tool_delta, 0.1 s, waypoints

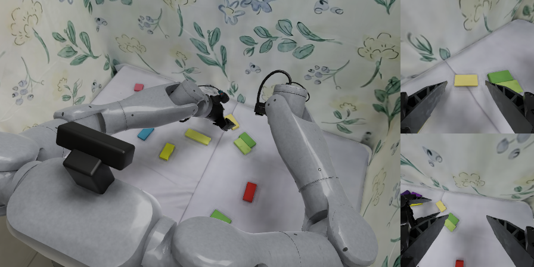R 234 842 614, 15 84 52, 96 -1 -26, 78. L 94 986 706, 57 77 29, 46 0 -89, 78. Camera 1032, 0 84 55, 100 0 0

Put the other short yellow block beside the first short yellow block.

L502500512500500500501
